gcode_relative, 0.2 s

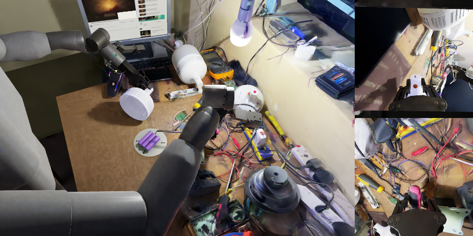R 559 -48 86, 19 21 -96, -52 -81 -27, 34. L 459 261 63, 44 -62 -65, 42 -50 76, 27. Camera 207 -435 825, 30 53 -80, 87 -49 0

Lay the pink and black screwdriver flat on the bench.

T1 G91 G1 X-6.2 Y7.8 Z20.5 A0.1 B-2.1 C8.3 S0.0
T2 G91 G1 X0.0 Y0.0 Z0.0 A0.0 B0.0 C0.0 S0.4
